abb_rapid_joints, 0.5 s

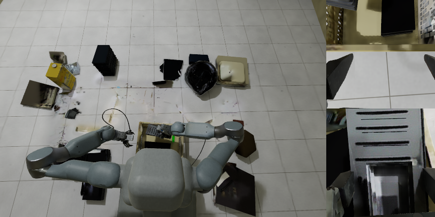R joints 3 49 -81 112 59 -38 3, 305 10 192, 8 43 -90, 98 -19 -1, 74. L joints -20 -5 98 -120 -20 13 36, 225 222 230, -1 -44 -90, -100 3 0, 90. Camera 77 -9 1464, 33 0 -94, 4 -100 2
T_ROB_R: MoveAbsJ [3.5,48.8,-81.3,111.5,59.0,-38.4,2.8], vmax, fine, tool0;
T_ROB_R: g_MoveTo 73.7;
T_ROB_L: MoveAbsJ [-19.7,-4.7,97.8,-120.2,-20.0,12.9,35.6], vmax, fine, tool0;
T_ROB_L: g_MoveTo 89.8;

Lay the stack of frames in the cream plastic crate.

T_ROB_R: MoveAbsJ [0.7,59.5,-92.8,96.1,50.7,-24.9,-1.7], vmax, fine, tool0;
T_ROB_R: g_MoveTo 33.3;
T_ROB_L: g_MoveTo 90.3;
